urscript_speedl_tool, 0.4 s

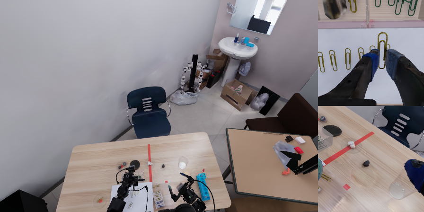R 68 1056 328, -58 24 78, 72 -29 63, 94. L -210 1204 354, 1 99 15, 100 -3 9, 8. Camera 1281, -2 74 67, 100 3 0

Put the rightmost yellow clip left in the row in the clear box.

speedl(in_tool([0.000, 0.000, 0.000, 0.00, 0.00, 0.00]), a=5) # right
rq_move(0) # right
speedl(in_tool([0.102, -0.070, 0.020, 0.05, -0.02, -0.02]), a=5) # left
rq_move(247) # left
